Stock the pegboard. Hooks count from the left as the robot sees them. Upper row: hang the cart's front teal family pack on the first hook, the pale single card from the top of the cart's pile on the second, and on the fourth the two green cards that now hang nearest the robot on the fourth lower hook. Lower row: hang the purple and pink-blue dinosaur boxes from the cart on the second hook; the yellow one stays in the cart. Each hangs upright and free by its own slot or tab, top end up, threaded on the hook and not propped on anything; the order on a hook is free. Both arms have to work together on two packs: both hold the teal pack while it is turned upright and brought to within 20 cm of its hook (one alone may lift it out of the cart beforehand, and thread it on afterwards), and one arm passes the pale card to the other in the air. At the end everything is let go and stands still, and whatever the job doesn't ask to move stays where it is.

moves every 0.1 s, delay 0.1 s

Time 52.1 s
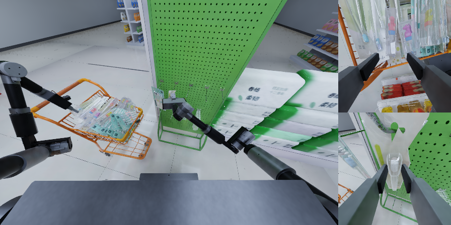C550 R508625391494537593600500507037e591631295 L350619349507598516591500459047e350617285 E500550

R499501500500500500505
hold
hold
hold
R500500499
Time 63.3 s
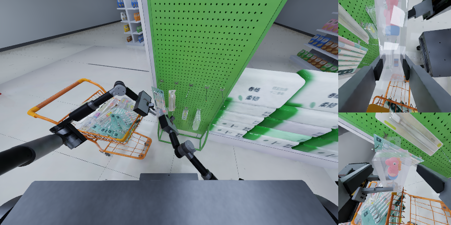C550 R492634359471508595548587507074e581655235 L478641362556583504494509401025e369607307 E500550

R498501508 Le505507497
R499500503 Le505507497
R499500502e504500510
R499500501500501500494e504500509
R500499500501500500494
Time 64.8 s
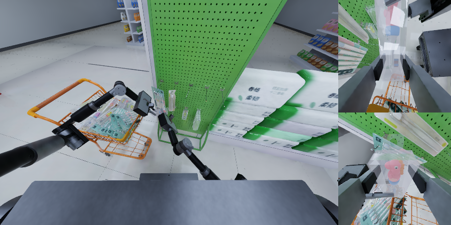C550 R491634362472507596547588507046e581655239 L477641362556583504494509401025e370609306 E500550

R500500500500500500494 L500500500500500500523
R500500500500500500487 L500500500500500500505
R500500500500500500487
R500500500500500500487
R500500500500500500504
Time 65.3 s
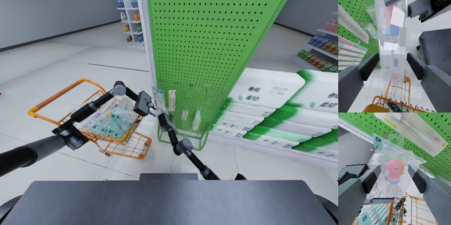C550 R492634362472507596548588507045e581655239 L478641362556583504494509401048e370608306 E500550

hold
L497495500
L494490499
L492489500
L492489500
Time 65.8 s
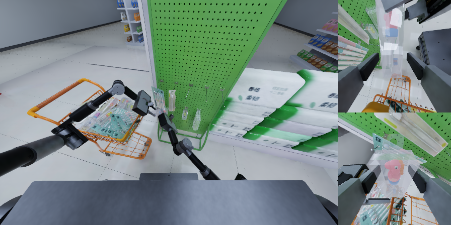C550 R492634362472507596548588507046e582655239 L476638361556583504493510401048e369607307 E500550

L492488500
L492489500
R500493500e504500510 L489483500500499500516
R500486500e504499513 L484477500500499500516
R499482500 L483474500
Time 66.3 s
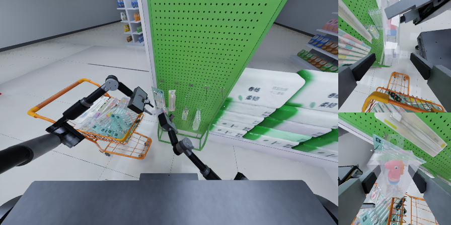C550 R492631362472508596548588507046e582654241 L470629361556583504493509401064e365604307 E500550

R499483500 L483475500
R500490500 L490486501
R500498500 L498496501
hold
hold
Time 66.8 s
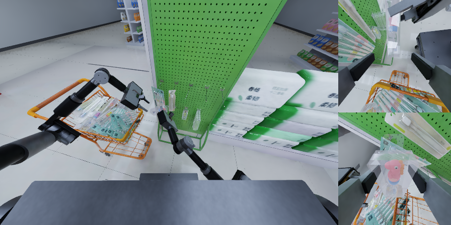C550 R491627361472507596548587508046e582654244 L466622361556583505494510401064e362600307 E500550

R499508502500500497500e500500501
R496532506498500488500e500499505
R494560510496500477500e500498510
R497581513496499468500e500498513
R506592514496499462500e500497515
R516594513496499460500e500497516
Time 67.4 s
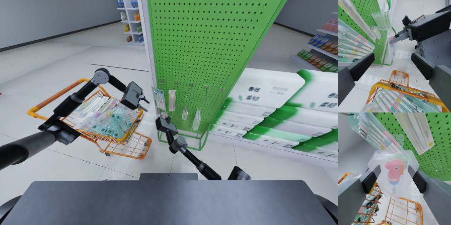C550 R491662367480525595583555503046e582653248 L466622361556583505494510401064e362600307 E500550

R524588511496498461500e500497515
R529574509496498465500e500497514
R527555507497498473500e500497511
R518531505498499484500e500498507
R507511502499500494500e499499503
